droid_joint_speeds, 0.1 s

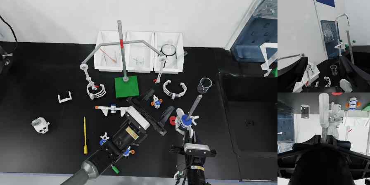R joints 32 87 -27 50 -48 -27, 363 -205 148, 96 -5 -26, 5 100 -2, 8. L joints -39 109 -74 8 -40 2, 425 -75 307, 71 -68 19, -65 -73 -20, 66. Camera 170 -13 839, 47 2 -88, 4 -100 0

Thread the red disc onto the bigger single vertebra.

[0.01, 0.00, 0.02, 0.30, -0.19, -0.44, 1.00, -0.09, 0.23, -0.03, -0.20, 0.09, 0.05, 0.33]
